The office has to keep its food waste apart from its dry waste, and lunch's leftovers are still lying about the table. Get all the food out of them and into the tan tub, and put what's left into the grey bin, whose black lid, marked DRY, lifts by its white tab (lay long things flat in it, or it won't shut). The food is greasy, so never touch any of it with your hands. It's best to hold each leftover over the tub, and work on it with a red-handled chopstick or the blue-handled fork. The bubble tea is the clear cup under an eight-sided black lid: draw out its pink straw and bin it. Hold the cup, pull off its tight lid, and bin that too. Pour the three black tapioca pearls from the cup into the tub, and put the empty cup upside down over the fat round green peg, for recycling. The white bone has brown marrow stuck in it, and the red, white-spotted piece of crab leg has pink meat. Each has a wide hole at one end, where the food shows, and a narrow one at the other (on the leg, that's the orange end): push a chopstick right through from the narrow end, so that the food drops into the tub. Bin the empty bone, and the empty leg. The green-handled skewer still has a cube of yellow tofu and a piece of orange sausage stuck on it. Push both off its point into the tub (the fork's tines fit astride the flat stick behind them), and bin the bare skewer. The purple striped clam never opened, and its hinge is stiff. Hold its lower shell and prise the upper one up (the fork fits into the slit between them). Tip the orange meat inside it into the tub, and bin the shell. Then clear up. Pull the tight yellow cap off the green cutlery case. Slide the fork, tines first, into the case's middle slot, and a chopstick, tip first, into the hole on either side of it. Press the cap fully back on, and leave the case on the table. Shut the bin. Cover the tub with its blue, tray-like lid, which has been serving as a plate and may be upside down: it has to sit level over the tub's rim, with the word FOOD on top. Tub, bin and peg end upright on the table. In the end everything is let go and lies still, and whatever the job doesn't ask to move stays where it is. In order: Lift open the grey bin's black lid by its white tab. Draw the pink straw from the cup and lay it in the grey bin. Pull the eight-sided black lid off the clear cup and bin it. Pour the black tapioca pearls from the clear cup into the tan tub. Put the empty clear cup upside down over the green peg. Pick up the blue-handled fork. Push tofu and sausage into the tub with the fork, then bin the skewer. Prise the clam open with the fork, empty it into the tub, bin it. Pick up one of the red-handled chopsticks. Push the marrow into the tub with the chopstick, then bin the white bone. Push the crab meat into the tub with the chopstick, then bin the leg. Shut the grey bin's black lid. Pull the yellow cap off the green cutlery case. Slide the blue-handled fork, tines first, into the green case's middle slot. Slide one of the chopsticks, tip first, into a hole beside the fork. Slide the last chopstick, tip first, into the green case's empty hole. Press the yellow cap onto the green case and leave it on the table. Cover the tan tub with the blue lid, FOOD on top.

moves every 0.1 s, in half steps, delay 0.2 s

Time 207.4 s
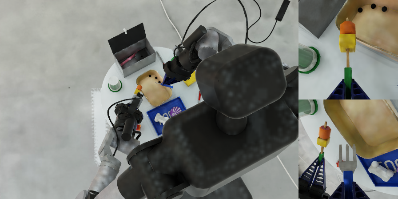C574 R515801351447582478585551483012e609755343 L484821340511568573588528461009e461745232

R486512496465512502490e473506495 L539502516498502511492
R486516496465512502490 L538504517498502511492
R487520500475510500490 L534506513497502510492
R488518502485506501490 L527506512499502509492
R491514499490504501490 L522506509498500507492
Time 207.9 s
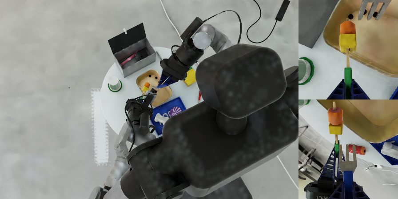C574 R510804351443572461581543461012e603756343 L493822344504570571584536459009e469752235

R496508499494502500490 L512506504
R497506499 L510504505499500503492
R496506501e504494511 L508506504
R496508499e505492513 L512506504499502504492
R500510500 L508508504
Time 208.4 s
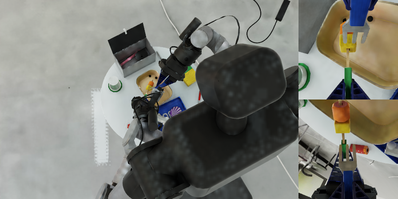C574 R509807351442570458580542457012e600756344 L497823346501571570582539459009e475756238

R497510499 L512506504499500503492
R498508501 L510506503499500504492
R497504499 L507504502
L501504497
hold
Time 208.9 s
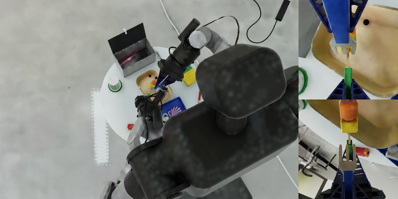C574 R508809351442570458580541457012e600755345 L499825347500571570581541458009e477758239

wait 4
R497504499
R497510499
R497512499
R496512499498500501490
R496510499
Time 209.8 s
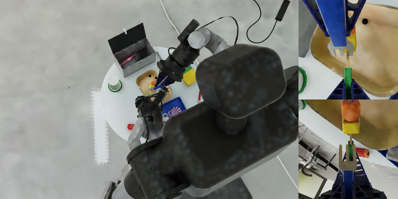C574 R507810351442570458580542458012e599755345 L499825346500571570581541458009e478758239

R496510501
R496510501e500494511
R496512501e500492513
R499514503
R499510503
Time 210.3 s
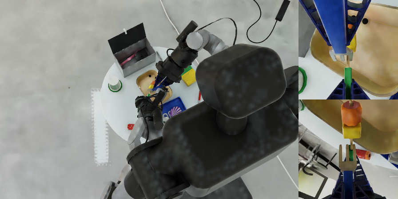C574 R506813351441569457580542457012e598754346 L499825346500571570581541458009e477758239

R496508501
R494510502
R494512502
R496512501
R498510501
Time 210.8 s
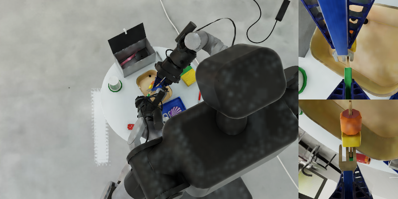C574 R505815351442569458580542457012e597754347 L499825346500571570581541458009e477758238

R501506502e502492512 L499498496
R502502506e505490515 L497498491
R506504511 L494496489
R505502509 L494496489
R505502509 L497496491
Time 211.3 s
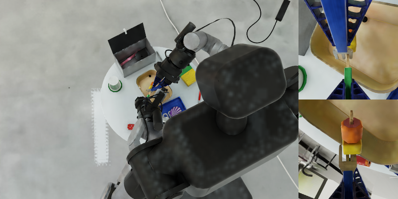C574 R505817352441569457580542457012e596753348 L498825345500572570581542458009e477757237

R505502509 L496496489
R505502509 L495496491
R506502511 L495498491
R506502511 L497496491
R506502511 L494496489
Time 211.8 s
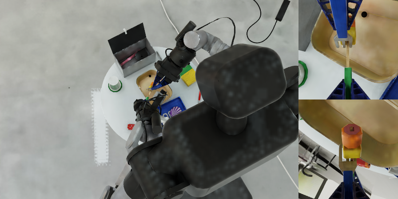C574 R505817353441569457580542457012e596752349 L497824342500571570581541458009e476756235

R506502511 L494496489
R506502511 L494496489
R508502510 L496496489
R507502508 L494498489
R505502509 L494498489
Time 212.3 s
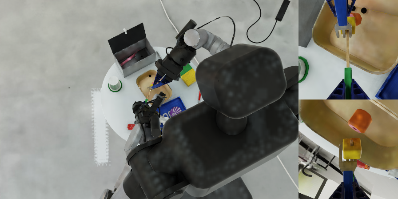C574 R506817355441569457580542457012e595751350 L496823339500571570581541458009e475754232

R506502511e503490514 L494496489
R506502511e503490514 L496496489
R508504510 L496498489
R505502507 L494496489
R505502509 L494496489
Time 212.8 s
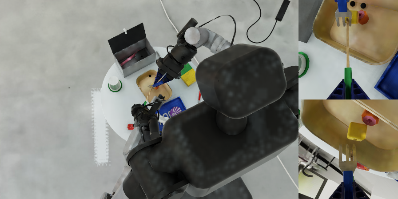C574 R507818357441569457580542457012e596750352 L495823336500571570581541458009e474752229

R505502509 L497496491
R504500505 L499498496
hold
hold
hold
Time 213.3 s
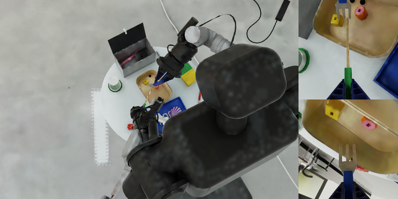C574 R507818358442569458580542457012e597749353 L494822334500571570581541458009e472751230

R522486516509500497490 L495484527497502499492
R541472528520498495490 L489468553495506498492
R553468530526496495490 L486456568496508499492
R530480513516498497490 L489472542
R527484510515496499490 L492474543498506501492
R535482515520494497490 L492476549494508500492
R542478524524496496490 L484466569496508501492
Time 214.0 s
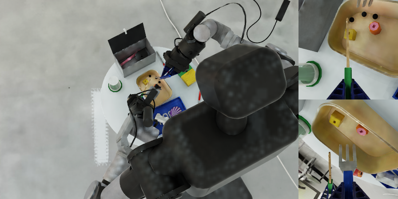C574 R516812364444577468582545466012e608748354 L492816345504575566580537452009e465752242

R522484509515496499490 L489480542
R519490506515494499490 L487482543498504501492
R525490510521492499490 L491482552493506498492
R529486511523492498490 L484470571494508500492
R516492503513496500490 L490482544
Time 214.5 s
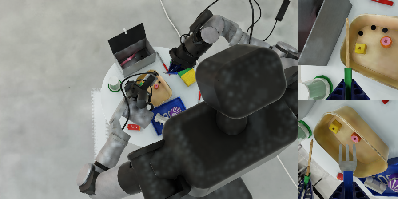C574 R524807369447583480585549479012e616746354 L490810359509578562577534446009e459750256

R511498500513494500490 L488488544496504501492
R513500502518490498490 L490492556494508500492
R515498501523488498490 L486482575494508502492e503486575
R512500498523486498490 L483492572494508500492e509486573
R511506494521486499490 L483498572494508500492
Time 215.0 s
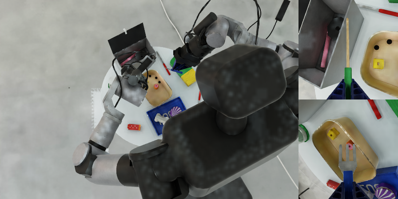C574 R527806371449586491586550493012e621744354 L487806373512581558573532439009e457746273

R506506494521486499490e510508486 L476502572494506500492
R505510490523484498490 L480512570494508500492
R499512485523484498490 L479524567494508500492
R497512486518486498490 L482526553494506500492
R497514484518484498490 L486538532
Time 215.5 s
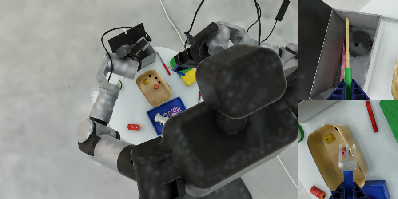C574 R529807370451587502586548515012e624745352 L483807391518583552568528432009e460742290

R494514483521484499490 L492550520
R493514481516486499490 L495550510496502501492
R494512483513488500490 L498538505
R494510487511490500490 L498530501
R495510487508492499490 L501528497
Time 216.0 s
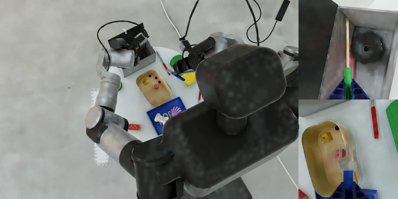C574 R528810367452587511584543533012e624746350 L481817397518584550566527430009e466740299

R497508491506494500490 L501524497
R499506492506494500490 L501520497
R499506492504496501490 L501516497
R497506492504496499490 L501516497
R497506492504496499490 L501516497
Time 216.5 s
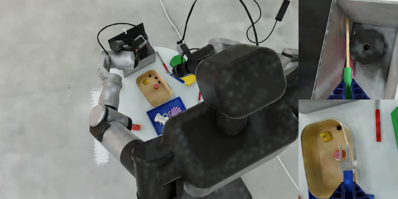C574 R527812366451586514582540541012e624747349 L481822397518585550566527430009e469741300

R498504494504496501490 L503516497
R499502496 L504510499
R501504496 L502506499e496492506
Le493490505
L495502498
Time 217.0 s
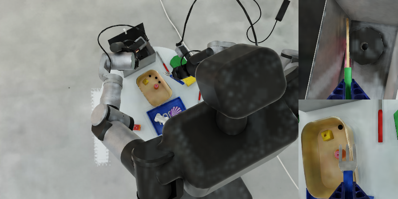C574 R526812365451586515581539543012e624748348 L481824397519584550566527430009e470741301

hold
hold
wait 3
L502500499499500498514
L502500499499500498512
L498500501500498500509
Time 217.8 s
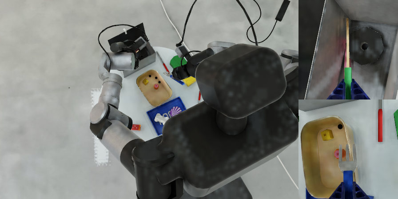C574 R527813365451586515581539543012e624748348 L481824397519585550566526430010e469740301

hold
hold
hold
R505498496510486503490 L501480496
R510496492517474507490 L499458492
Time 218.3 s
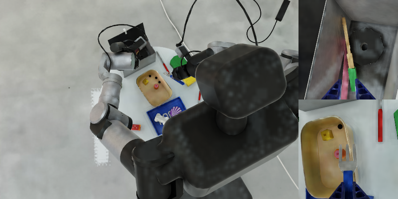C574 R527813365451586515581539543012e626747348 L481824397519585550567526430019e468740300

R518498490518472509490 L509446478502500499500
R518498490518472509490 L519444464503500497500
R512498492510484505490 L518466473
R508498493508488504490 L521472469502500495500
R507496495512482504490 L528470452504496492500
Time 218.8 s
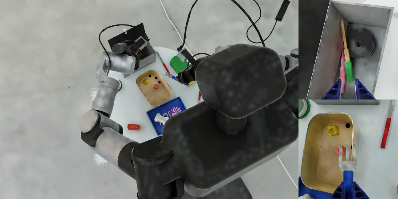C574 R530812363442580515567536565012e633743347 L483814391519584551568526431019e460740292

R513498494513480506490 L532466445504496492500
R511498494513480506490 L538470444504498492500
R513500494512482504490 L540474446506498492500
R510498492513482506490 L541480441503496490500
R512498492513480506490 L544488443503496490500
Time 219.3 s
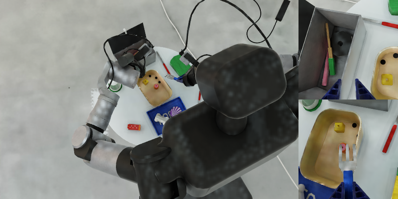C574 R531812362436575514553531579012e638739347 L491807378523581554572523435019e455743280

R513498494512480504490 L546496444503498490500
R513498494510482505490 L547500441502498489500
R511498494513480506490 L548508443500498489500
R511498496513480506490 L549516445500500489500
R511498494513482506490 L551520446500500489500
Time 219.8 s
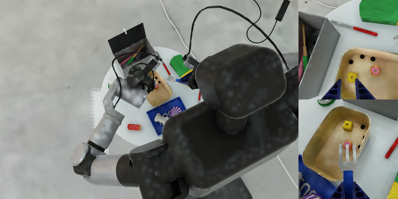C574 R534811359429569509534523591012e643734348 L503806362529577557576517438019e456747265

R506498500508490504490 L531512466500500494500e518518466
R508500497507488502490 L531516468499500492500e519516468
R509498497510484505490 L535520460499500492500
R509496497513482506490 L544530444499500490500
R508500497507490502490 L529518469499500492500
